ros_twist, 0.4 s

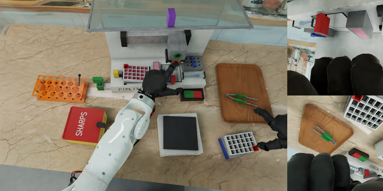R 346 -379 173, -3 21 -98, -100 -1 3, 89, tips -67 -88 183, -53 -211 202, -24 -119 108, -11 -113 98, 0 -120 88. L 533 -76 131, 36 -72 -60, 92 17 34, 75, tips -75 107 199, -62 197 196, -32 128 106, -16 126 95, -5 130 83. Camera 164 13 777, 41 3 -91, 9 -100 1

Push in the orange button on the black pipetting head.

right_twist: {linear: {x: -0.026, y: -0.004, z: -0.076}, angular: {x: -0.68, y: -0.15, z: 0.18}}
right_gripper: {position: 0.091}
right_thumb: {thumb_x: 0.000, thumb_y: 0.000, thumb_z: 0.000}
right_index: {index_x: 0.000, index_y: 0.000, index_z: 0.000}
right_middle: {middle_x: 0.000, middle_y: 0.000, middle_z: 0.000}
right_ring: {ring_x: 0.000, ring_y: 0.000, ring_z: 0.000}
right_little: {little_x: 0.000, little_y: 0.000, little_z: 0.000}
left_twist: {linear: {x: -0.053, y: -0.007, z: 0.000}, angular: {x: 0.00, y: 0.00, z: 0.00}}
left_gripper: {position: 0.077}
left_thumb: {thumb_x: 0.000, thumb_y: 0.000, thumb_z: 0.000}
left_index: {index_x: 0.000, index_y: 0.000, index_z: 0.000}
left_middle: {middle_x: 0.000, middle_y: 0.000, middle_z: 0.000}
left_ring: {ring_x: 0.000, ring_y: 0.000, ring_z: 0.000}
left_little: {little_x: 0.000, little_y: 0.000, little_z: 0.000}
